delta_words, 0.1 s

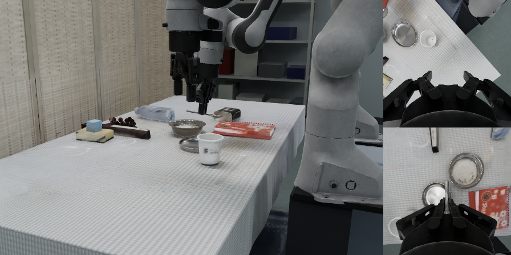R 38 280 1279, -10 99 4, 45 1 89, 8. L -17 175 950, -1 100 0, 36 0 -93, 85. Camera 399, 0 26 97, 100 0 0

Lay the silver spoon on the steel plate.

R left 20 down 12 near 21 tipaway 1 cw 1 tipleft 1 close 8 L right 0 close 1
